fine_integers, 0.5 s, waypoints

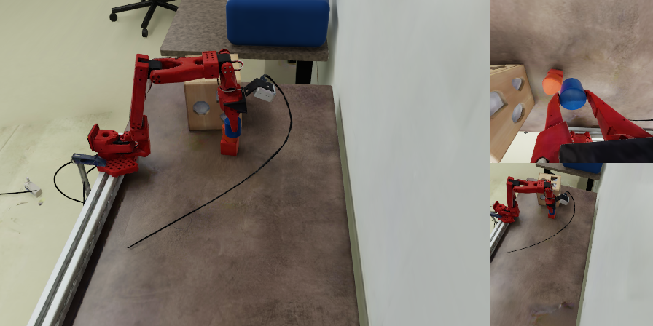R 223 66 113, 8 1 -100, 24 -97 1, 36. Camera 341 -739 728, -8 74 -67, 99 11 -1
22345,6572,11303,31156,3773,1219,3585

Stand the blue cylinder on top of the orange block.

21410,7630,12091,31036,4787,1178,2262
